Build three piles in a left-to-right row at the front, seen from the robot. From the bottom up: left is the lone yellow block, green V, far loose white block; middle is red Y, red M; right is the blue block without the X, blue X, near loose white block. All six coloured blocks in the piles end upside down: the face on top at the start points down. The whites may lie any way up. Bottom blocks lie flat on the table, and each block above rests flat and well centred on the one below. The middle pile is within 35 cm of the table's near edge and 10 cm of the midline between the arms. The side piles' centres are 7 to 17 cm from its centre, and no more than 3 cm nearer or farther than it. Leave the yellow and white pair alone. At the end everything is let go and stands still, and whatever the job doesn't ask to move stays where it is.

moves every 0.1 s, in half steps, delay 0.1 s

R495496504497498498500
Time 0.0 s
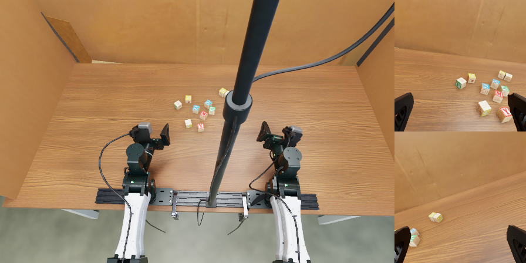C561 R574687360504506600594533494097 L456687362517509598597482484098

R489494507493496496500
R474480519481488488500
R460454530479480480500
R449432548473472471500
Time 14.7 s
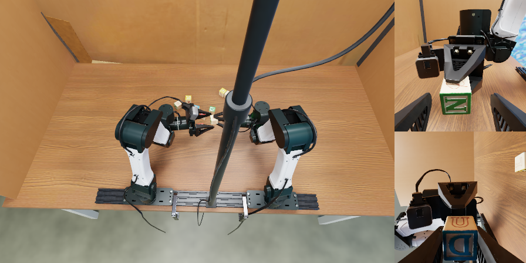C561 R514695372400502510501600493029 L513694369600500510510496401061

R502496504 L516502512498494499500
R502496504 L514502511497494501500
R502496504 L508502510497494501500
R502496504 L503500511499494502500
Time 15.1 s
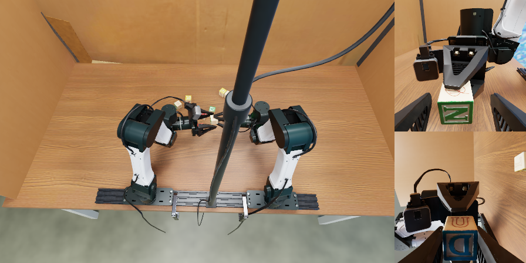C561 R514695372400502510501600493029 L515694370599500510510495401061

R501496503 L499500509500494500500
R500496500 L499500509
R500496500 L499500506
R500496500 L499502506
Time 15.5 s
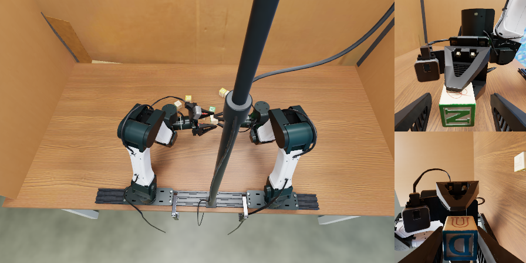C561 R514695372400502510501600493029 L515694370599500511511495401061

R500496500 L499502506
R500496500 L499502506
R500496500 L499502506
R500496500 L500502504
R500496500
hold
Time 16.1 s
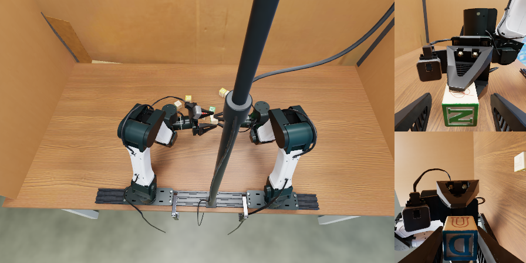C561 R514695372400502510501600493029 L515694371599500512512495401061

hold
hold
hold
hold
hold
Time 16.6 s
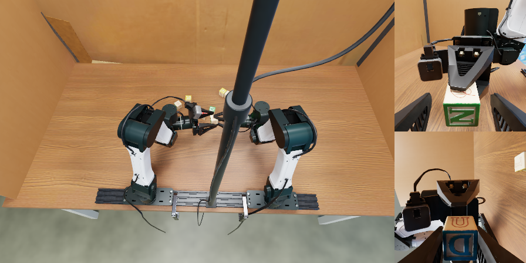C561 R514695372400502510501600493029 L515694371599500513513495401061

hold
hold
hold
L498502499497500501460
L498502499497500501460
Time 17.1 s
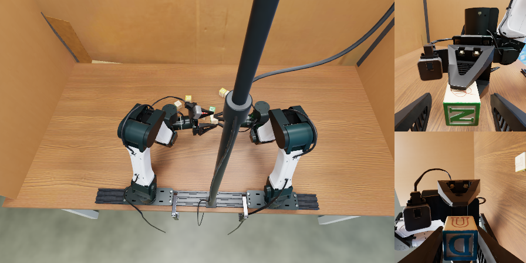C561 R514694372400502510501600493029 L515694371599500513513495401040

L498500499499500502461
L498502499499500502472
L498500499500500500472
L498500499500500500472
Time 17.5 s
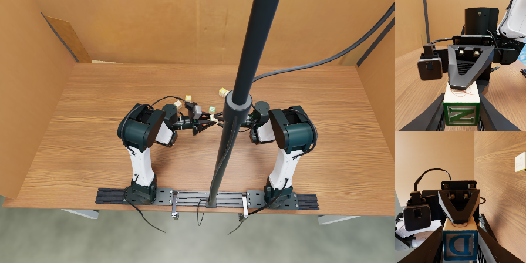C561 R514694372400502510501600493029 L515694371599500513513495401029

R500500500500500500538
R500500500500500500538
R500500500500500500529
hold
hold
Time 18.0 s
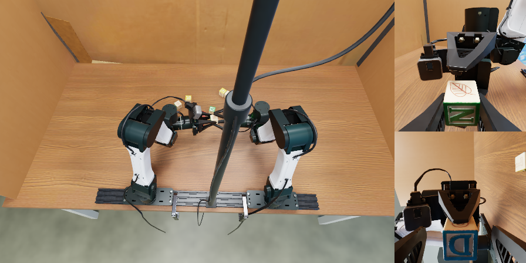C561 R514694372400502510501600493066 L515694371599500513513495401029

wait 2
R515500498 L485502498
R530500497 L472502496
R569496515508510498500 L473504490497500508490
R596496527516520493500 L480502487499502513490
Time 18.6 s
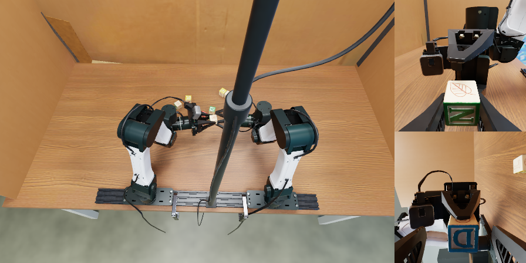C561 R519694374401502513501600493066 L513697371599503514514490401029

R613492549531534484500 L493490484510504518490
R614486564547542477500 L500484486519506519490
R614482571561546463500 L509482489524506522490
R618484578561550455500 L517476499528506522490
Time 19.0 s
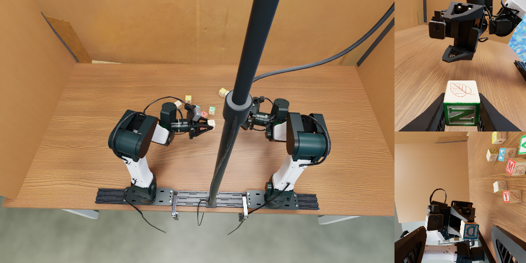C561 R538695381407509535508600497066 L512701367598518510514481403029

R626480574564550443500 L528470504534508526490
R634482569560550434500 L533474504533508530490
R639488549551546426500 L538478503533508537490
R643488535545542417500 L544480501532510543490
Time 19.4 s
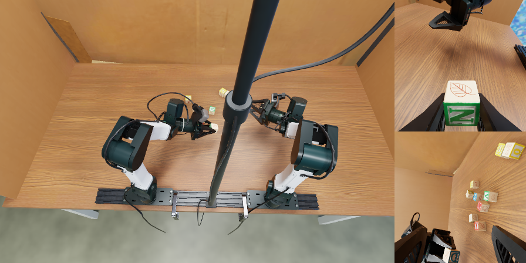C561 R559695388424523561535593509066 L516703363593538505512484402029

R644490514537534410500 L550482503531510552490
R646488499530528406500 L556484504530510558490
R644490477521520402500 L558488505528510565490
R639492459513514400500 L559500508526510568490
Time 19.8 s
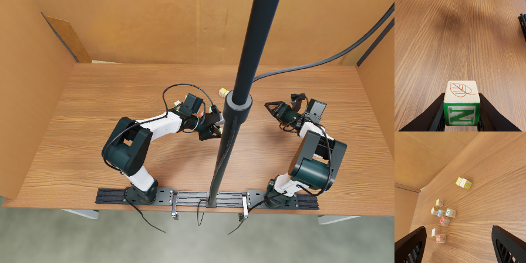C561 R580696384449544574568573504066 L525703358575566498506490401029

R627490436502502398495 L557514507521508572490
R619490419492496399495 L555516506518508573490
R604488402485484403500 L556514509518506570490
R590486389477478408500 L557512510519504568490
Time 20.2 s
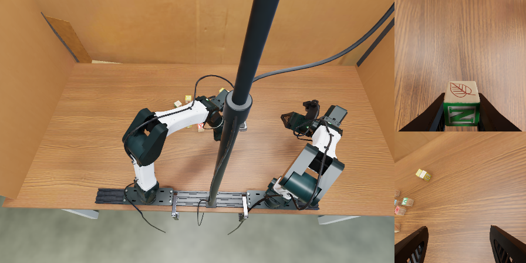C561 R596697368474567570592540496062 L534707353539592493500493400029

R567486403478474422500 L554518508516502562490
R551484421481472436500 L552526507515502556490
R537486448485476453500 L540538511512500541490
R529488464489480465500 L529550514512498526490
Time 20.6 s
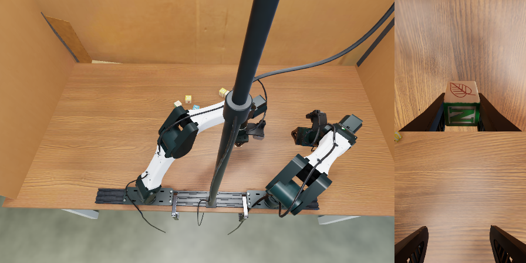C561 R602697352489581558599512503062 L543713352505600495496496400029

R522486483493488477500 L513542513510496514490
R519486496498492485500 L507530511507496507490
R517486503501496491500 L505512508
R514486504501498494500 L507506504
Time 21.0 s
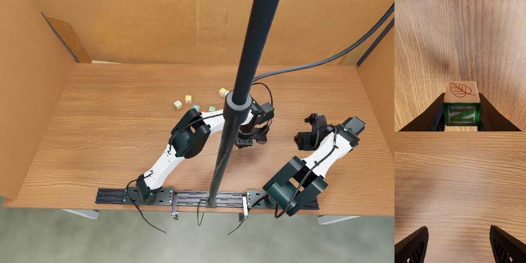C561 R603697349492583555600504508062 L543718353498600498498498400029

R513486506 L506506501
R513486506 L507504500
R513486506 L507504500
R513486506 L507504500
R512486507 L507504500
R510486506 L507504500
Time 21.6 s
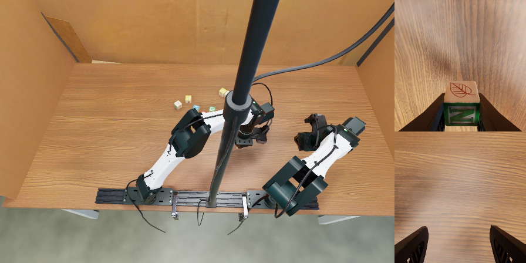C561 R603697349493583555600503509062 L543718353498600499498499400029

R508490505 L507504500
R507492504 L507502500
R507492504 L506498501
R507492504 L505496503
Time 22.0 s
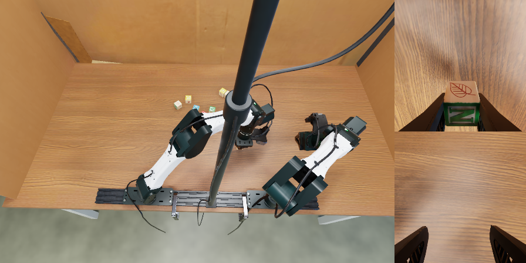C561 R604697349493583556600502509062 L543720352497600498498498400029

R507492504 L505496503
R507492504 L503496502
R505494503 L503496502
R503498502 L503496502
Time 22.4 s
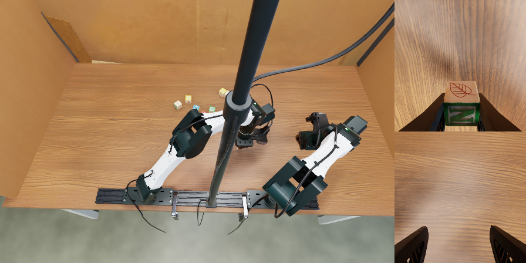C561 R604695350494583556600501509062 L544719353498600499498499400029

L503496502
L503496502
R503504499
R503504499
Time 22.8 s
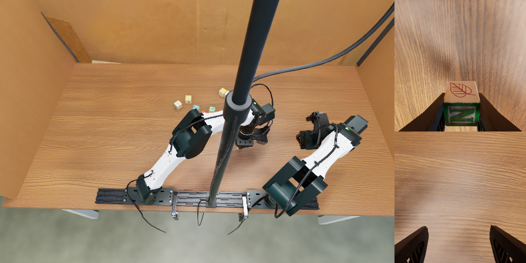C561 R604695350494583556600501509062 L544719353498600499498499400029

hold
hold
hold
L497506501
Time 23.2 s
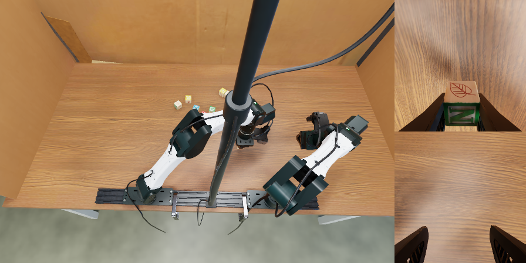C561 R605695350494583556600502509062 L544719353499600499498499400029

L496512500
L494516499
L489522495
L484528492
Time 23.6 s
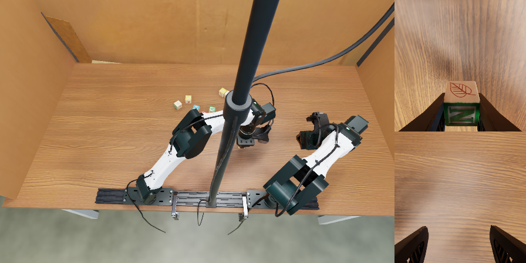C561 R605696350494583556600502509062 L546720354501600500498500400029

L482530491497500505490
L481532493497500505490
L481530493496502507490
L481530493496500507490
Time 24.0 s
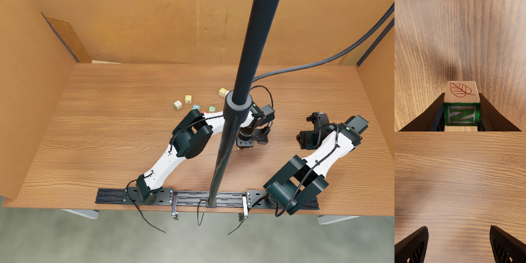C561 R605696350494583556600502509062 L545722354501600500498500400029

L483530494497500505490
L481534493496500507490
L479536492496500507490
L481534493496500507490
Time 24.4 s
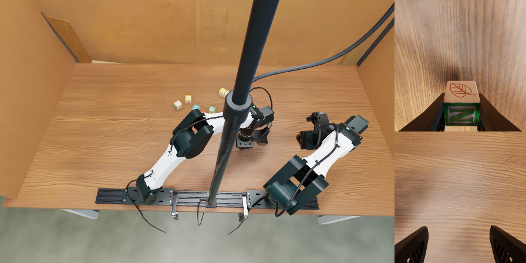C561 R605696350494583556600502509062 L546725354502600501498501400029

L479534492497500508490
L479532492497500508490
L479532492496500507490
L479532492496500507490
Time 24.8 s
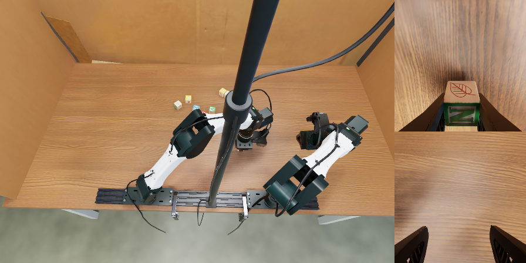C561 R605696350494583556600502509062 L546727354501600501498501400029

L479534492496500507490
L479534492496500507490
L479534492496500507490
L479534492496500507490
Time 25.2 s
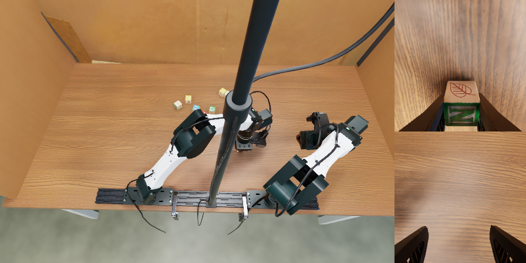C561 R605696350494583556600502509062 L546730354501600501498501400029

L479532492496500507490
L479536492497500508490
L500500500500500500490
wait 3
L500502500500500500533
L500502500500500500533
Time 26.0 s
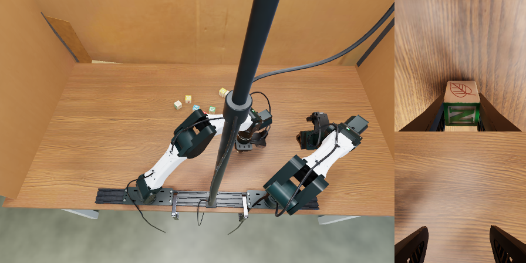C561 R605696350494583556600502509062 L546730354502600501498501400035

L500502500500500500525
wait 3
L500486500
L500470500
L500424500
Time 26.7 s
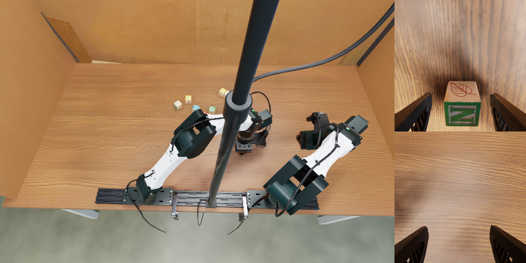C561 R605696350494583556600502509062 L546729354502600501498501400060

L500388500
L494354510503500492500
L486336519504498486500
L444356545504494474500
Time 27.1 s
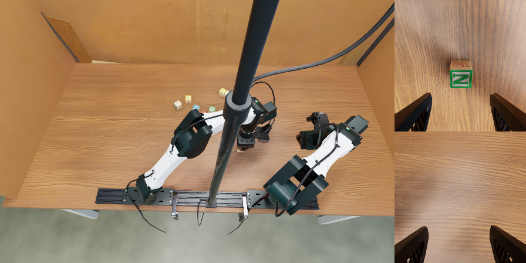C561 R605696350494583556600502509062 L544713353497600499498498400060

L413376571507492462500
L369422586504488460500
L352468582499490464500
L350504567493496465505
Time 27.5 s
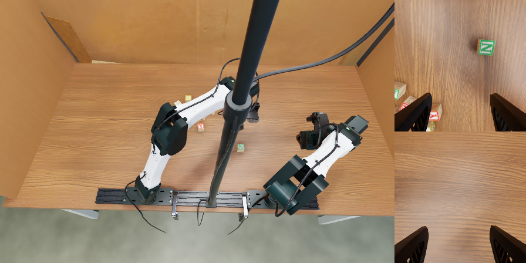C561 R605696350494583556600502509062 L528699369518598506509505401060

L357518559492500464505
L376540548494502464500
L397558537498504466500
L437566506497510475500
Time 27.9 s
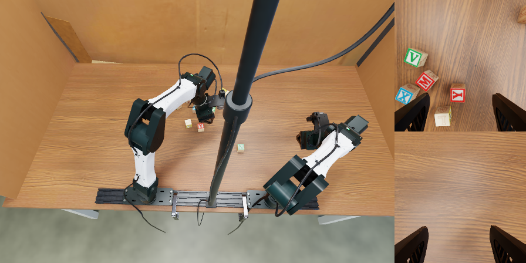C561 R605696350494583556600502509062 L506707383534594508518502402065

L469566485494512482500
L492548479496512488500
L497540475494508491500
L496528476493506496500
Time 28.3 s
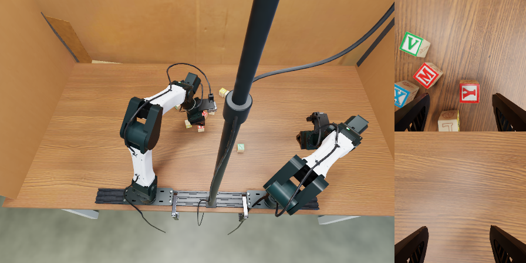C561 R605696350494583556600502509062 L503715384540591508515503401065

L493520477492504497500
L494514480492504497500
L493512481492504497500
L494512482493504496500
L494510482493504496500
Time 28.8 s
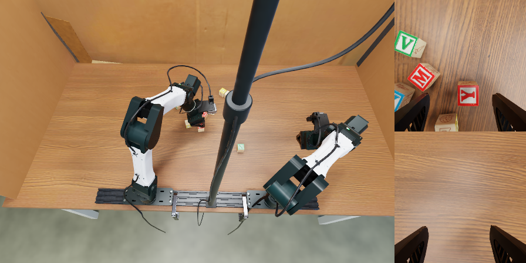C561 R605696350494583556600502509062 L503717384539592507514502401065

L494510482493502496500
L493510481493502496500
L493510481494502499500
L493510481494502499500
L493510481494502499500
L492510483494502499500
L492510483494502499500
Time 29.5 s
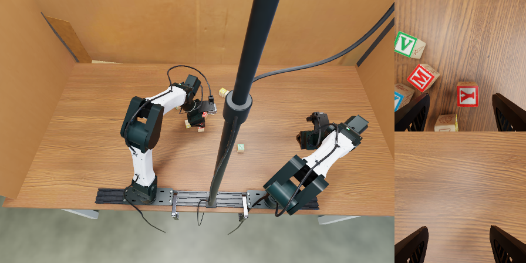C561 R605696350494583556600502509062 L503717383540592507514501401065

L495506485495502497500
L495506485495502497500
L494506487495502497500
L494506487
L494504487
L494506487
L495504490
L495504490
L495504490
L495504490
L495504490
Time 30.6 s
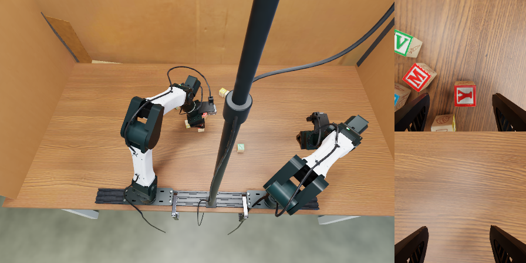C561 R605696350494583556600502509062 L503718383540592506514501401065

L494504491
L496500495
L497498498
hold
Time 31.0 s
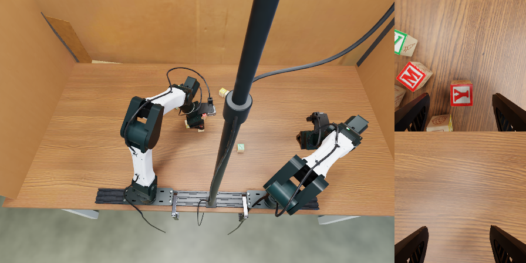C561 R605696350494583556600502509062 L502718382541591504513499401065

hold
L497508498
L497518498500496500500
L497530498
L497536498
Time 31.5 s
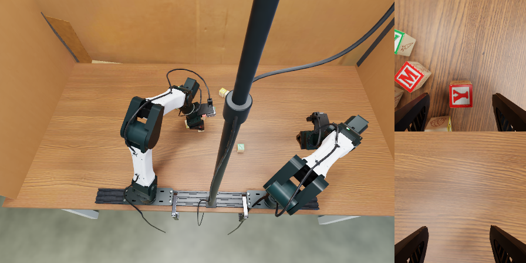C561 R605696350494583556600502509062 L502721381541591505513500401065

L496538495497494501500
L496536495496494502500
L495530497496494502500
L497522501497494501500
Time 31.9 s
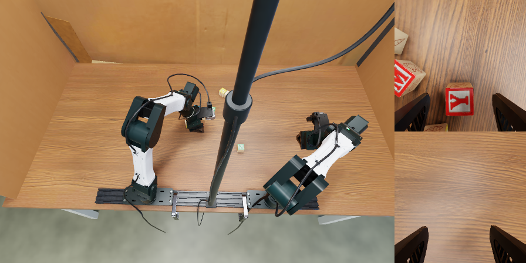C561 R605696350494583556600502509062 L502725381542591506513500401065

L497520501
L497522501
L497524498496496502500
L497522498496496502500
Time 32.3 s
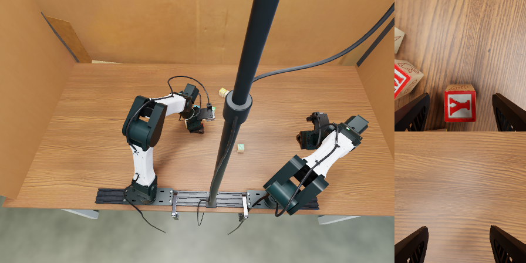C561 R605696350494583556600502509062 L502728381542591506514500401065

L496516500
L497510501
L497508501
L497508501
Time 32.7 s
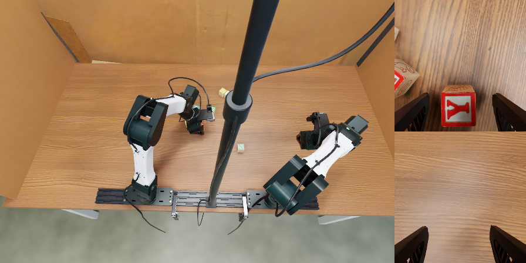C561 R605696350494583556600502509062 L502729381542591505514500401065

L497508501
L497508501
L497506501
L497504501
hold
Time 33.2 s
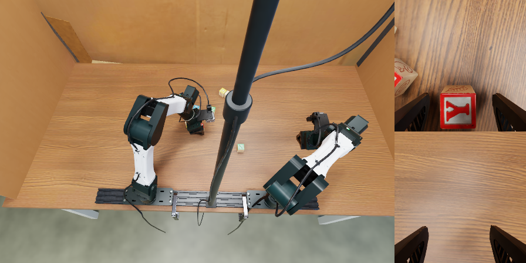C561 R605696350494583556600502509062 L502730381541591505515499401065

hold
L499500502500498500460
L499500502500498500460
L497500501499500502460
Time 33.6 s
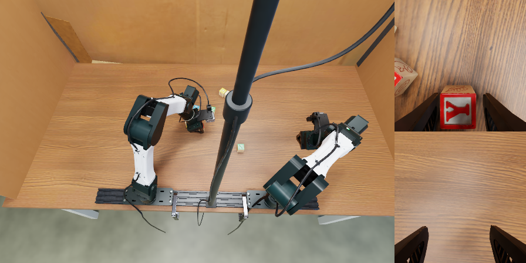C561 R605696350494583556600502509062 L502730381541591505515499401029

L497500501501500503471
L499500502502500501472
L499500502502500501472
R493500512506496501500 L497486501
R484502525510492504500 L497470501
R456502555524480510500 L499424502
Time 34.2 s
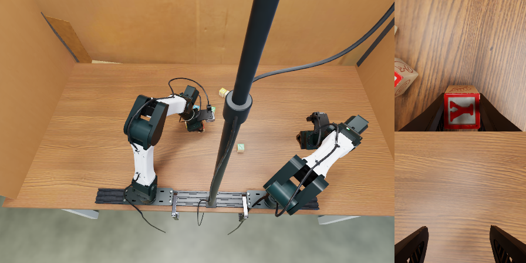C561 R605695351494581558600500510062 L502730380541591505515498401029

R425508578533468518500 L500376507503498499490
R383514585540458530500 L521348542511480483490
R357518583541452540500 L542336573517462468490
R337512568540448546500 L545378571506446457490
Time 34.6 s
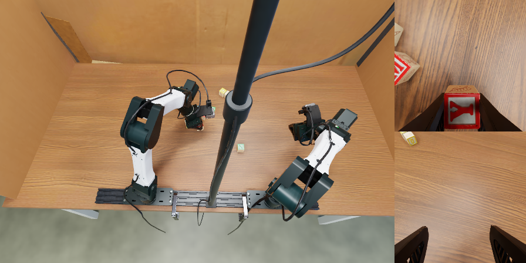C561 R594694367478565573595497531062 L502715382543590505522495403029

R328510553533444549500 L544418558494438449490
R329508528525444551500 L542446550485438444490
R336510511519446549500 L536464529474438439490
R347512492511450547500 L530468516466444437490
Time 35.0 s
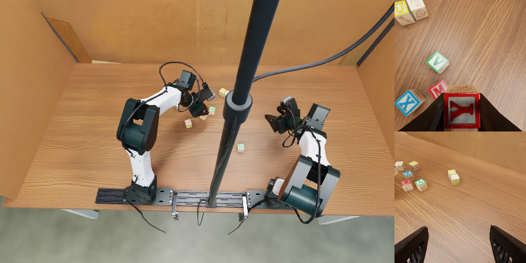C561 R569691379446538575580497560062 L509709393561576522549486414029

R356516481504450543500 L527464510460448435490
R368518470497454538500 L524456503456454430490
R378520464495454535500 L521454497455458429490
R387522458493456531500 L515452483448466428490
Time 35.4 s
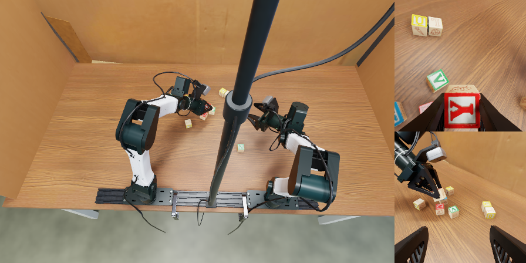C561 R547689379422518560561496579062 L512708397577556531559456433029

R391524456490458527500 L510448476444472427490
R396524452490458524500 L504442463438482429490
R400524452489460521500 L501442453436488429490
R413526458483468516500 L495440440436496432490
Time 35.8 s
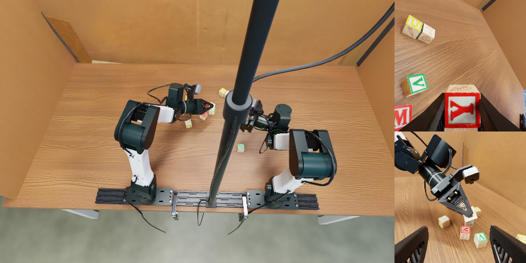C561 R530688375408503540539492592062 L512703395589532533545423454029

R425526465481474512500 L491440431434504435490
R446518481486486508500 L485446418432512443490
R459514493485496505500 L484446412430518449490
R476508501489502503500 L486456421440520460490
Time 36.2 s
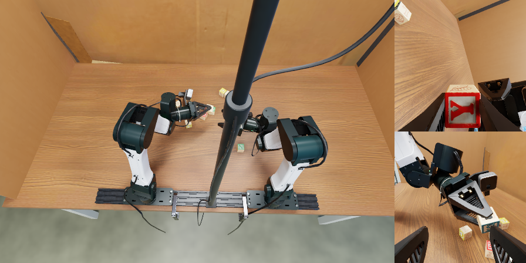C561 R519691370404501527527500596062 L509697384596510526516404478029

R489502507494504501500 L488460432450520471490
R496502510496506502500 L491470450462516481490
R496504510497506501500 L493472462472512488490
R497504508496506500500 L497472479486508492490
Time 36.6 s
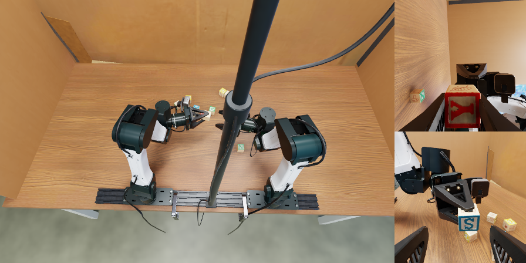C561 R518691370403501526526500597062 L508694375598503517503400500029

R497502508497506501500 L497474489496504495490
R497500508497506501500 L499476494
R499500506499506502500 L499476497507502497490
R499498506499506502500 L499476497507500497490
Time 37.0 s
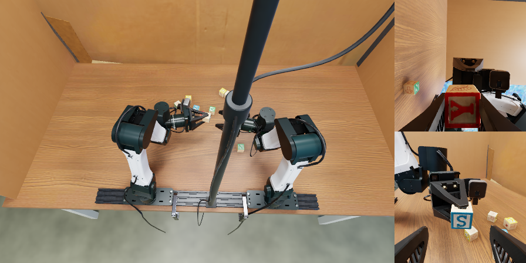C561 R518691370403501526526501597062 L508694374599502515501400505029

R499500506499506502500 L500478500508500498490
R499502506497506501500 L500480500507500497490
R499502506497506501500 L500480500508500498490
R499504506497506501500 L500482500506500499490
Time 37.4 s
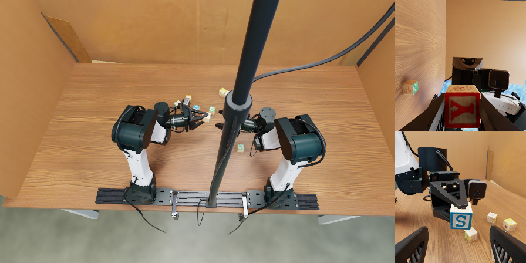C561 R518691370403501526526500597062 L508693374599501515500400504029

R499504506497506501500 L500484500
R499504506497506501500 L500484500
R499504506497506501500 L500484500506500499490
R499504506497506501500 L500484500506500499490
R497502505497506501500 L500484500506500499490
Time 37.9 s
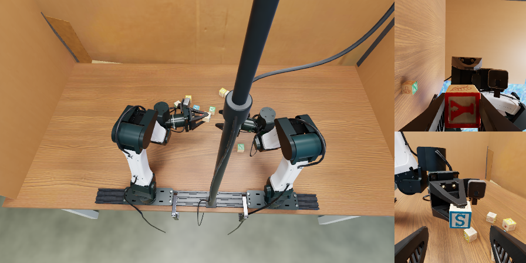C561 R518691371404501527527501596062 L508693374599501515500400504029

R498502503 L500484500507500500490
L500484500507500500490
L500484500507500500490
L500482500507500500490
